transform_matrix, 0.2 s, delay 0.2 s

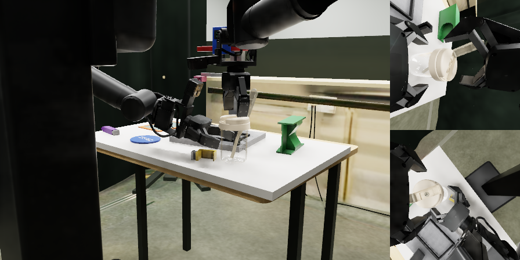R 187 -201 117, 0 -1 -100, 60 80 0, 107. L 183 -186 50, 25 -92 -31, -97 -26 0, 98. Camera -553 -718 276, 73 65 -21, 67 -75 0
right matrix: -0.800 0.600 0.000 0.187 0.600 0.800 -0.006 -0.201 -0.004 -0.004 -1.000 0.117; gripper: 0.107
left matrix: 0.080 -0.965 0.249 0.183 -0.301 -0.261 -0.917 -0.186 0.950 -0.002 -0.311 0.050; gripper: 0.098

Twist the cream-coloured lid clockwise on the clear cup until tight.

right matrix: -0.800 0.600 -0.003 0.187 0.600 0.800 -0.005 -0.201 -0.001 -0.005 -1.000 0.105
left matrix: 0.077 -0.966 0.245 0.185 -0.301 -0.257 -0.918 -0.196 0.951 -0.003 -0.310 0.046
